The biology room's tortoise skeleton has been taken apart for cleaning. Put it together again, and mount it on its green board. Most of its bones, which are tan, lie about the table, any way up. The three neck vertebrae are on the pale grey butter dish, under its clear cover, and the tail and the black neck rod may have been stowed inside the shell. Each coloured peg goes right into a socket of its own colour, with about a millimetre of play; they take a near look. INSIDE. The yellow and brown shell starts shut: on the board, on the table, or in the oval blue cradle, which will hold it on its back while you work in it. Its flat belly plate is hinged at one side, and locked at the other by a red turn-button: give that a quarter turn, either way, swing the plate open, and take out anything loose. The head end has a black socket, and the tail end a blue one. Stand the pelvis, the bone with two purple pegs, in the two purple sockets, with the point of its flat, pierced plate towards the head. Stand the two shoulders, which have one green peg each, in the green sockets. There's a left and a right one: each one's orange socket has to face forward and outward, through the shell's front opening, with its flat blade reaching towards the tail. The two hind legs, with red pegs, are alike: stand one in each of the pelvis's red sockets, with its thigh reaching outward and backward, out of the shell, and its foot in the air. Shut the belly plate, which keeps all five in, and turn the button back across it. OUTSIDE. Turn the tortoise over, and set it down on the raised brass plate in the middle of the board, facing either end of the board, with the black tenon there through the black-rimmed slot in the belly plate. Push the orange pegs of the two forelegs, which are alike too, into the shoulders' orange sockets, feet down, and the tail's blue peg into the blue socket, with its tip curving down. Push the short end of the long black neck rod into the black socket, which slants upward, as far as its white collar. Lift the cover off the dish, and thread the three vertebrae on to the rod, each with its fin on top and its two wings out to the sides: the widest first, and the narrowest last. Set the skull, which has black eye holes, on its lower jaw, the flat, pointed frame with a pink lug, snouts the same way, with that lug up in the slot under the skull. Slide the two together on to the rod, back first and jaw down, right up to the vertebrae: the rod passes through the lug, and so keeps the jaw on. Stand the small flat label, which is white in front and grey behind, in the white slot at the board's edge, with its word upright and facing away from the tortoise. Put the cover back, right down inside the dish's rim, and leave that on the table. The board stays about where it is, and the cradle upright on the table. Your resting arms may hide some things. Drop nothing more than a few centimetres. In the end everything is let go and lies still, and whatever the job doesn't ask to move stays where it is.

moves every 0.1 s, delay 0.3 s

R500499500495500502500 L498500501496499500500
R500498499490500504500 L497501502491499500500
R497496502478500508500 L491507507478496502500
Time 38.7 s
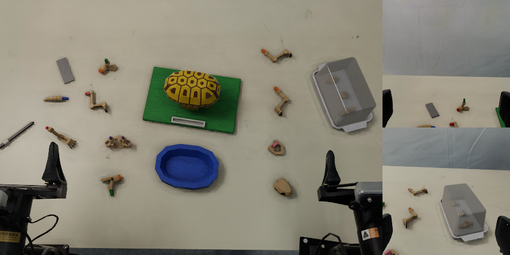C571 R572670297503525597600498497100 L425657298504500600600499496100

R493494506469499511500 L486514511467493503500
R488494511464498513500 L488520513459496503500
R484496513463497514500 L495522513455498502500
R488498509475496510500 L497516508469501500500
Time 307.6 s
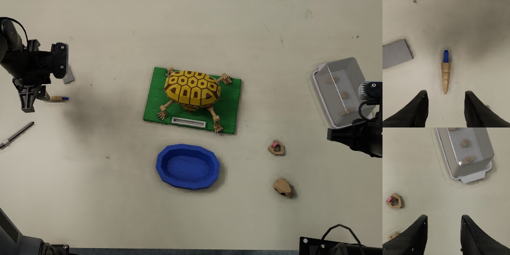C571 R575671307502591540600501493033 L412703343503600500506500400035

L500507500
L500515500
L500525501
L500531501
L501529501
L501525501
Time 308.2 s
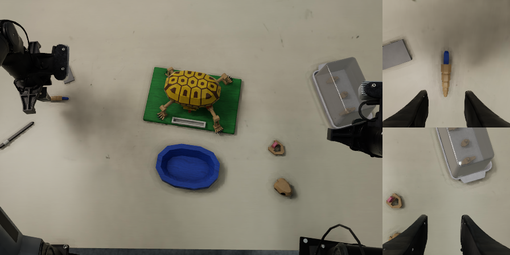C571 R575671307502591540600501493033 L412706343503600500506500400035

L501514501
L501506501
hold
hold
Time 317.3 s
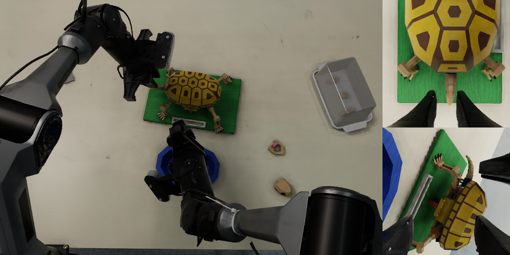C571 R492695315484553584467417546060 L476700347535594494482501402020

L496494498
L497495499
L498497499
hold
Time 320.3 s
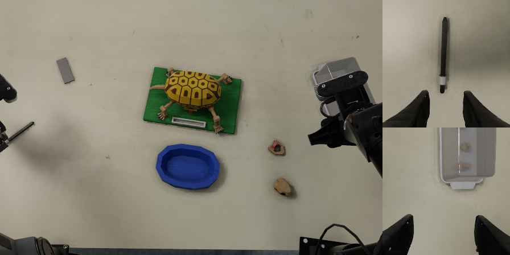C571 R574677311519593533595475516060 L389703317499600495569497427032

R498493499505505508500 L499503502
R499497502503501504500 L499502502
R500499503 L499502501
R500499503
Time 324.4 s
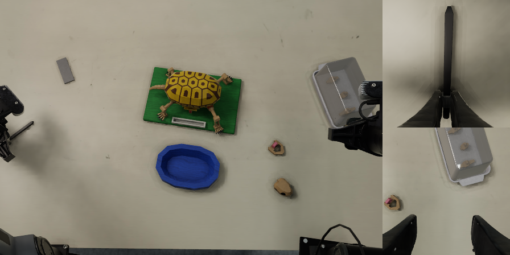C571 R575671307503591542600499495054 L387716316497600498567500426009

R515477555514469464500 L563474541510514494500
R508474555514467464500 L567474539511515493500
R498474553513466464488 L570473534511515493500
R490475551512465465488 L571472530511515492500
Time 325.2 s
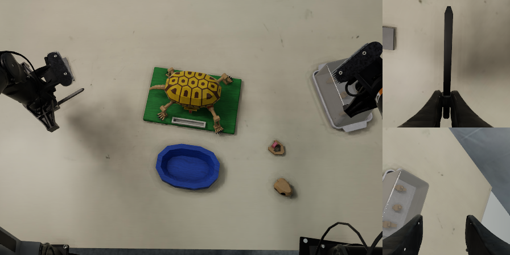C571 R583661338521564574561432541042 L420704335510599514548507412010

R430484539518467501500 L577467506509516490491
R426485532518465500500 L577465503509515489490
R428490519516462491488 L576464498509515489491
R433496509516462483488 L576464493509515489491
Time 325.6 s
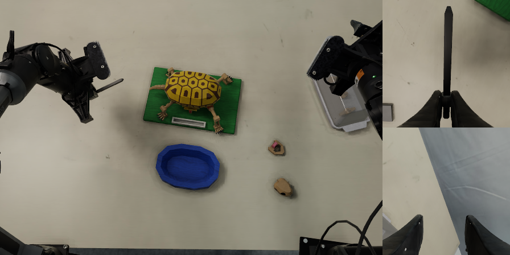C571 R568657353499547588532417545041 L444698339522596519534510407010

R437502498516461479494 L568465490508514489491
R437508490516460477500 L561467489507513490491
R438513481515458478500 L545471492506509492491
R439516474515457479500 L532475494505507494491
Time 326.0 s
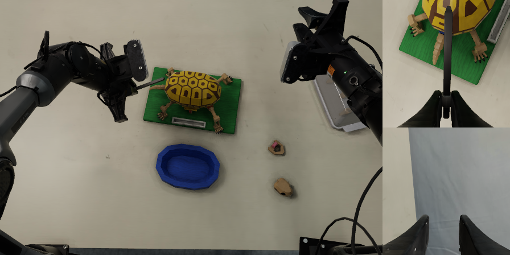C571 R545655359465534587506408538030 L468692338535591520521513403010

R443521465514456481500 L518480498505504496491
R446524459513456483500 L510483501504503497491
R454526454512456486500 L506485502504502498491
R461526451511457488500 L505485502504502498491
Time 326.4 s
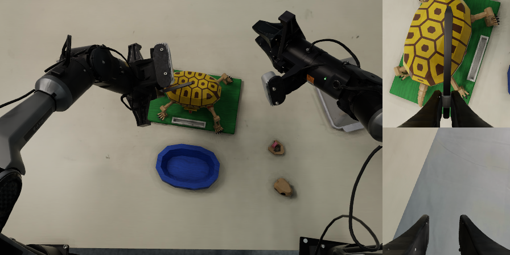C571 R526660353435533569471406518030 L481687334543588519514514402010

R464524462508467492500 L505485502504502498491
R464522475505476495500 L505485502504502498491
R469517491503488497500 L505488502503502498491
R475512500502494499500 L503492501
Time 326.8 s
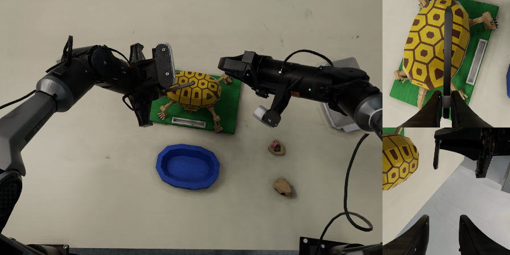C571 R510668338415538536456411488030 L481687334543588519513515402010

R486507504 L501497499
R494504507
R499502507
R500501507 L500501498
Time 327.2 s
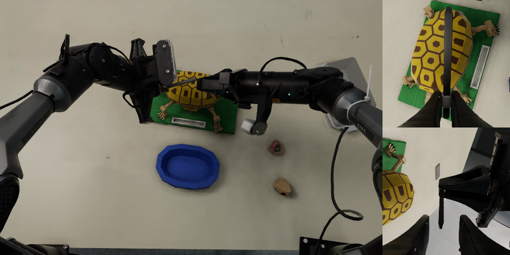C571 R501673332411539522456413478030 L483684335545586522512518402010

R500501506 L500501498
R500502506
R500502505
R500501503
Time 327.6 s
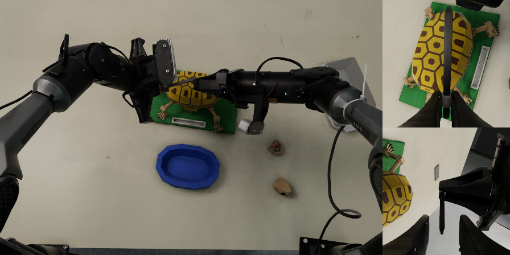C571 R499673332410539521457413477030 L483683335546586522512519402010

hold
hold
hold
hold
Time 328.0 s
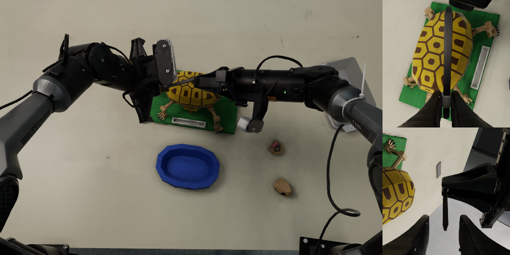C571 R500674334411539523456413478030 L483683335546586522512519402010

R494502501
R488504503
R482507505500501499500
R480508506
R481508506
R483507505501501500500
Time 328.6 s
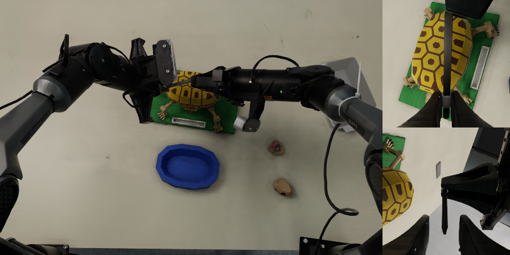C571 R498674334411539523456413478030 L483683335546586522512519402010

R489504503
R495502501
hold
hold
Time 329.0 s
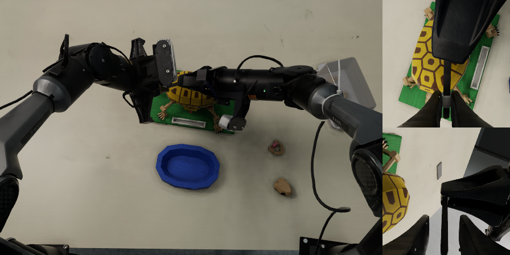C571 R491677336412540524455414478030 L483683335546586522512519402010

R500500500500500499470
R500500500500500499470
R500500500500500500484
R500500500500500500495
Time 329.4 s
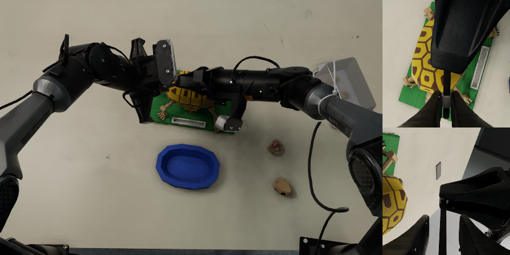C571 R490678336411540524455414477023 L483683335546586522512519402010

R500500500500500500495
R500500499500500500495
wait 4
L500500500500500500514
L500500500500500500510
L500500500500500500507
hold
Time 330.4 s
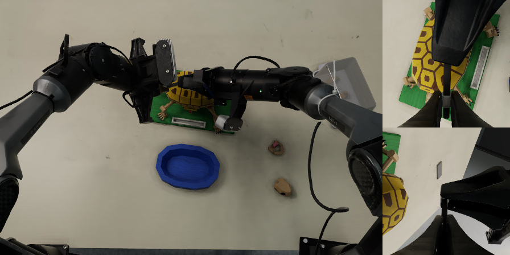C571 R490678336412540524455414477006 L483683335546586522512519402010

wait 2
L497496499
L495491498
L489481495
L484473494
L484475496
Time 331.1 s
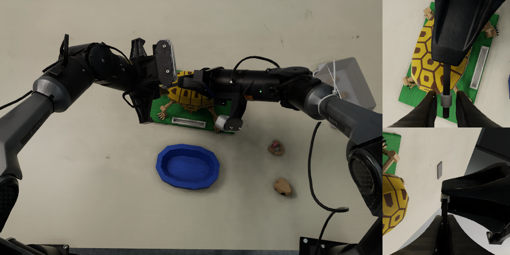C571 R490678336412540524454414477006 L483683335546586522512518402019

L486480499
L491489501
L494495503
L495498503
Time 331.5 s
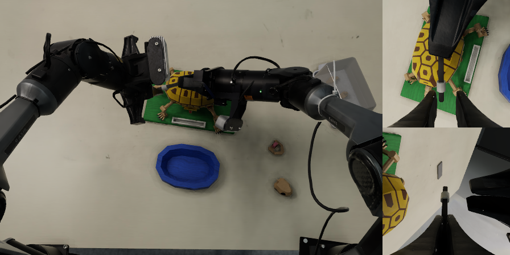C571 R490678336412540524455414477006 L480676332547586520510518402019

L496498504
L496498504
L496498504
L496499503
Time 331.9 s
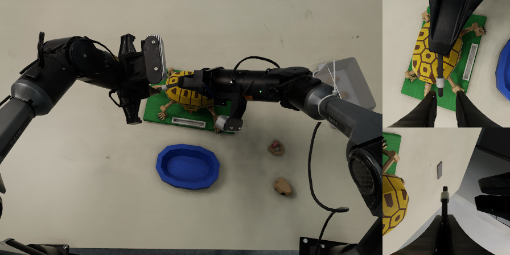C571 R490678336412540524455414478006 L479674331547586520510518402019

L498499502
hold
hold
hold
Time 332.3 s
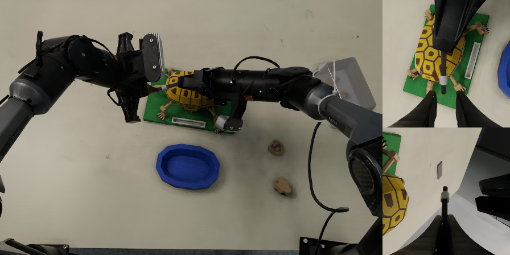C571 R490678336412540524455414478006 L478674332546586521511518402019

R504499494497500502495
R508498487495501503495
R517495469488503508495
R525491456482505512495
R533487444478507516495 L506501504498499499505
R537484439478508518495 L512503507496498497505
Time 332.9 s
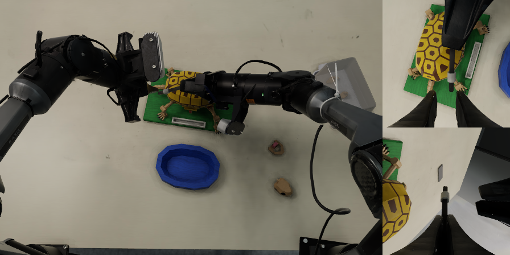C571 R492678333411540524455413481006 L478674332546586521511518402019

R543483447495505512495 L527510515492497494520
R548483456512502505495 L540518519487496492517
R545488476529498494495 L549523519485495491528
R539494488538494486495 L550524517484495491520
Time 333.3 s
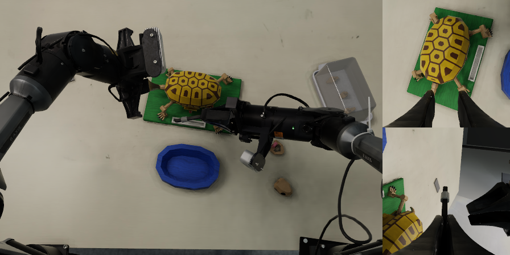C571 R503675315408532524468405503006 L480673334547586521513517402027

R538504508536494481495 L539520510487497493511
R541511522532496479495 L529516505490498494500
R532522541510503488495 L517511500494499497500
R523531556491509498495 L510507498496500498500
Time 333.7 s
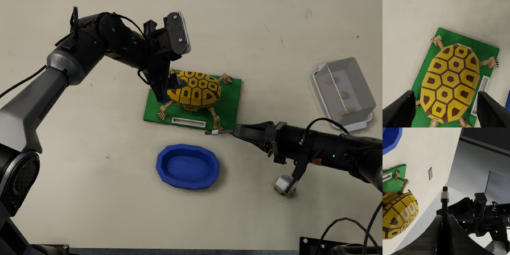C571 R516671308409528531465408481006 L491678342553584515519505402058

R514543561476514506495 L507505497497500499500
R510549561470518510495 L505505497
R504547549472516509495 L505505497
R500542538476514508495 L505506497
